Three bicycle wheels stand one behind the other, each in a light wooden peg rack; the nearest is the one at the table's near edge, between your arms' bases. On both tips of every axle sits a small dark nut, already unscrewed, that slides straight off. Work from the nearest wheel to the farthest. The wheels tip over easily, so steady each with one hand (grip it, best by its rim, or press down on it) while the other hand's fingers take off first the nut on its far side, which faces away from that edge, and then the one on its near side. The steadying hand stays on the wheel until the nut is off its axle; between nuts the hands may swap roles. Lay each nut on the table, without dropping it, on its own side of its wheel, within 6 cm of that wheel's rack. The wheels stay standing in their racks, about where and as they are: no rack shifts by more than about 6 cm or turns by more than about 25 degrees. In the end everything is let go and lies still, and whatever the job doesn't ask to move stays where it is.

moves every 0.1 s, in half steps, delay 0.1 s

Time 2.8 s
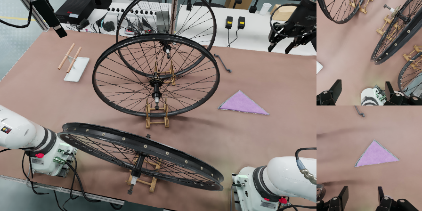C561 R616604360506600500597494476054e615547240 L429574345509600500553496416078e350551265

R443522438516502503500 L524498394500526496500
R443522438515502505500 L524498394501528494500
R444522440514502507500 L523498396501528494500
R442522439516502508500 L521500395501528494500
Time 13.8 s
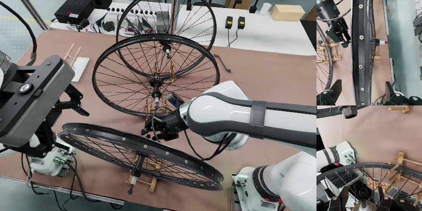C561 R489645289427566483568570478054e619547237 L453588274521598494473500404078e329563254

hold
hold
hold
hold
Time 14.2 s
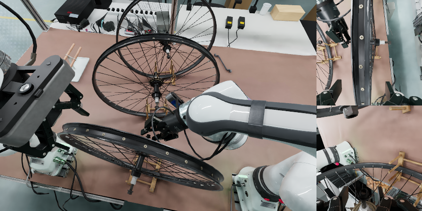C561 R489645289427566483568570478054e619547237 L453588274521598494473500404078e329563254

hold
hold
hold
hold
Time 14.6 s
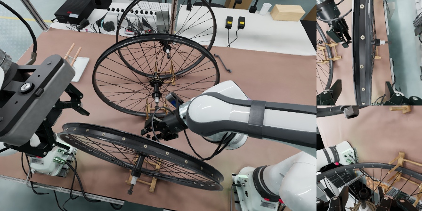C561 R489645289427566483568570479054e619547237 L454588275521598494473500404078e329563254

hold
hold
R505502503 L500500500500500500460
R507504503 L500500500500500500460
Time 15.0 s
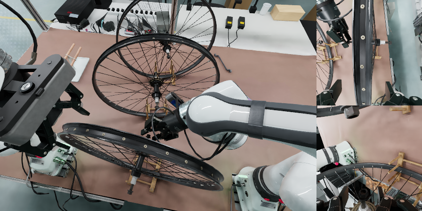C561 R489645289427566483569570479054e619547237 L454588275521598494473500404078e329563254

R508504502 L500500500500500500460
R506506501 L500500500500500500460
R507506499500498500460 L500500500500500500460
R506506496500498500460 L500500500500500500463
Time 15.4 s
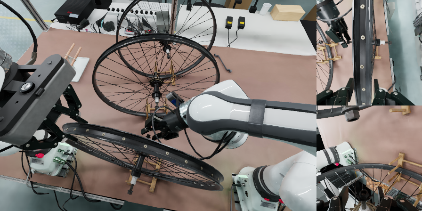C561 R490645290427566484568570479053e619547237 L454588275521598494473500404029e329563254

R506506496500498500460 L500500500500500500471
R506506496500498500465 L500500500500500500471
R506506496500498500481 L500500500500500500471
R506506496500498500481
